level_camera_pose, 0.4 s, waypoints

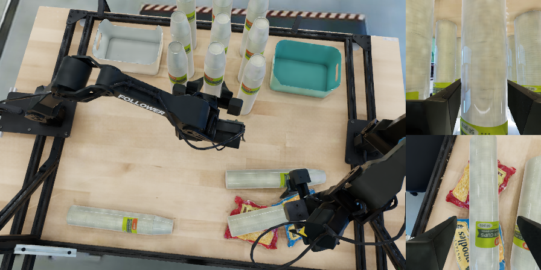R 222 778 53, -38 92 -8, -20 1 98, 73. L 39 752 392, 24 41 88, -96 1 26, 46. Camera 891, 1 95 31, 100 -1 0
R555694263462592492480501598073 L510688348524541588404501526046

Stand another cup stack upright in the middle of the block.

R555703263462592491479500598074 L510691348524541588403500526001
